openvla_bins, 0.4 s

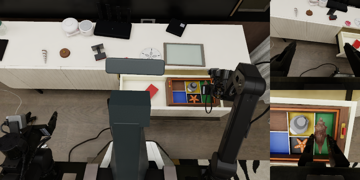R 376 -12 996, -1 -16 99, 100 -1 1, 29. L -342 89 706, 3 -71 70, 99 -8 -12, 101. Camera 1069, 1 -36 -93

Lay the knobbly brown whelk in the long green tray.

131 129 130 127 128 129 58 128 128 128 128 128 128 255
